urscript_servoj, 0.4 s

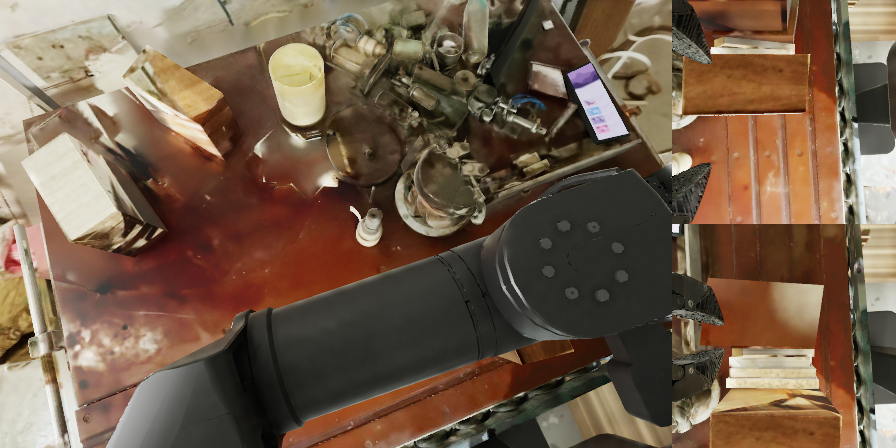R joints -125 -60 110 -129 -19 -22 87, 292 -165 248, -7 0 -100, 6 100 0, 26. L joints -108 36 -88 -128 19 0 -90, 264 18 252, -8 -2 -100, 5 100 -3, 95. Camera 311 242 765, 23 -9 -97, -36 -93 0
servoj([-2.1857, -1.0523, 1.9179, -2.2493, -0.3246, -0.3779, 1.5157]) # right
rq_move(184) # right
servoj([-1.8767, 0.6225, -1.5273, -2.2316, 0.3236, -0.0003, -1.5768]) # left
rq_move(0) # left

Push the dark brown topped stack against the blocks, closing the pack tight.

rq_move(182) # right
servoj([-1.9081, 0.6324, -1.5458, -2.2249, 0.3419, -0.0140, -1.5619]) # left
rq_move(1) # left
